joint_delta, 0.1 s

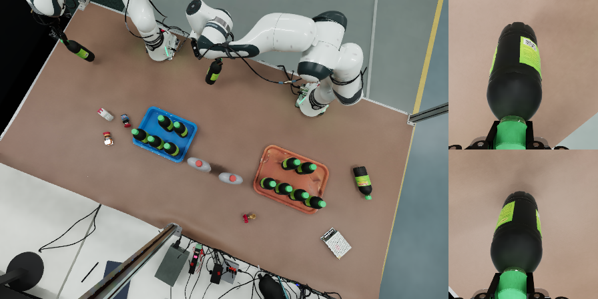R joints -42 -18 -21 -151 9 147 135, 244 -923 216, 25 -10 -96, 41 91 1, 28. L joints -51 31 -42 -91 15 100 -44, 42 -75 225, -12 24 -96, -79 -62 -5, 28. Camera 647 178 1193, -16 -5 -99, -36 93 1

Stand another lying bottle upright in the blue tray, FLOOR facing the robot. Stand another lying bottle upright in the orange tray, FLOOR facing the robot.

R498484502495497506502472 L504523498527478495525472
